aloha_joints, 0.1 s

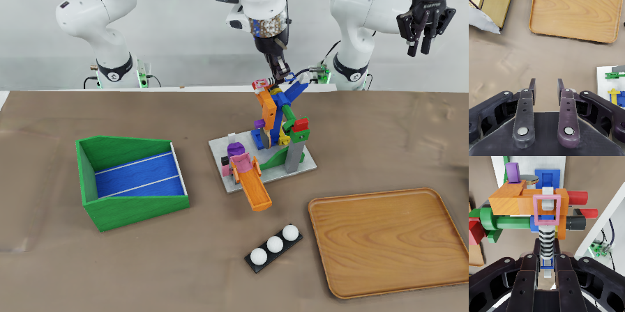R joints 42 2 9 -104 13 115 120, 337 97 259, -8 25 -96, -95 -30 0, 16. L joints -33 -60 12 -144 22 103 -35, 332 421 340, 33 9 -94, 25 -97 -1, 31. Camera 1030 -45 896, -58 3 -82, 2 100 2
[-0.583, -1.047, 0.210, -2.521, 0.385, 1.797, -0.616, 0.36, 0.733, 0.043, 0.150, -1.824, 0.224, 2.012, 2.103, 0.18]

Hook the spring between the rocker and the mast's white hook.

[-0.583, -1.047, 0.210, -2.521, 0.385, 1.797, -0.616, 0.36, 0.733, 0.038, 0.151, -1.848, 0.226, 2.031, 2.105, 0.01]
